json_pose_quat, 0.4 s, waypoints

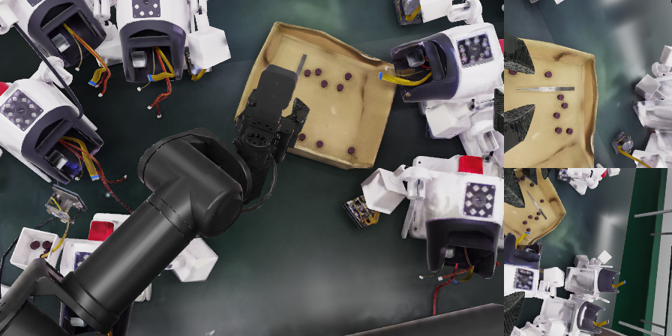R 378 -329 356, 78 22 -58, 28 -96 1, 95. L 477 -62 99, 62 -35 -71, -50 -87 -1, 40. Camera 169 44 996, 21 -4 -98, -16 -99 0
{"right": {"position": [0.378, -0.329, 0.356], "rotation": [0.060, -0.879, -0.131, -0.454], "gripper": 0.095}, "left": {"position": [0.477, -0.062, 0.099], "rotation": [0.095, 0.893, -0.240, 0.370], "gripper": 0.040}}

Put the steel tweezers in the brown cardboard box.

{"left": {"position": [0.442, -0.043, 0.153], "rotation": [0.098, 0.891, -0.241, 0.372], "gripper": 0.060}}
